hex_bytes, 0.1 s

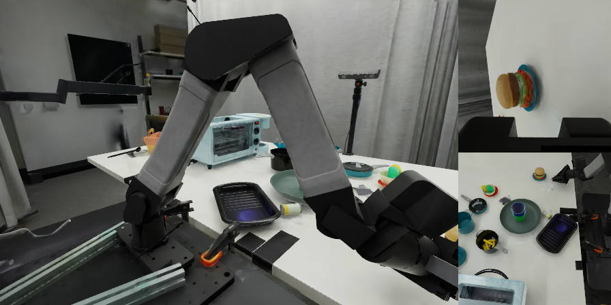R 321 278 339, 83 48 28, -43 88 -22, 12. Camera 327, -1 26 97, 100 3 0

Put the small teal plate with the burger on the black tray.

82481280A80980480CD6C
